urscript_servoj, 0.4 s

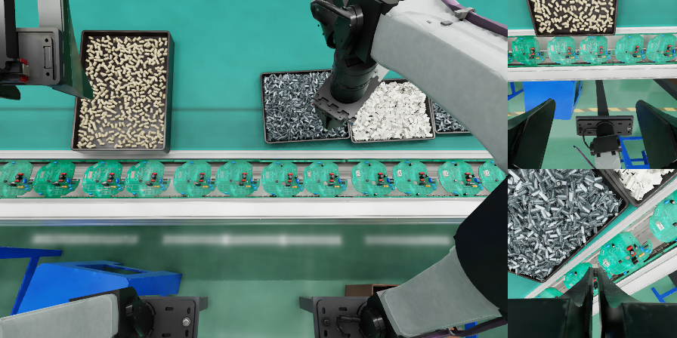R joints 13 103 85 -60 15 52, 354 -146 113, 24 -21 -95, -66 -75 0, 5. L joints 11 85 109 -88 6 10, 272 250 308, 46 -2 -89, -1 -100 1, 87. Camera 55 6 558, 41 0 -91, 0 -100 0
servoj([0.2278, 1.8004, 1.4771, -1.0492, 0.2646, 0.9156]) # right
rq_move(242) # right
servoj([0.1925, 1.4849, 1.9074, -1.5274, 0.1061, 0.1777]) # left
rq_move(0) # left

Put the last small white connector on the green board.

servoj([0.3934, 1.6688, 1.3080, -0.8789, 0.1807, 0.6871]) # right
rq_move(249) # right
